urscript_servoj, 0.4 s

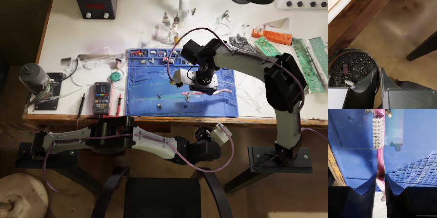R joints 49 118 91 -65 -5 -43, 244 -168 47, -8 4 -100, 100 3 -8, 14. L joints -91 153 109 3 -35 -22, 73 -192 -60, 56 -64 -53, -77 -63 -6, 6. Camera -251 6 1006, 40 0 -92, 2 -100 1
servoj([0.8480, 2.0600, 1.5959, -1.1292, -0.0863, -0.7543]) # right
rq_move(215) # right
servoj([-1.5960, 2.6654, 1.9062, 0.0576, -0.6155, -0.3793]) # left
rq_move(237) # left

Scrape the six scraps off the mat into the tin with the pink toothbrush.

servoj([0.8259, 2.2252, 1.7984, -1.1249, -0.0334, -0.7841]) # right
rq_move(255) # right
servoj([-1.6201, 2.4770, 1.5747, 0.2117, -0.6332, -0.3967]) # left
rq_move(255) # left
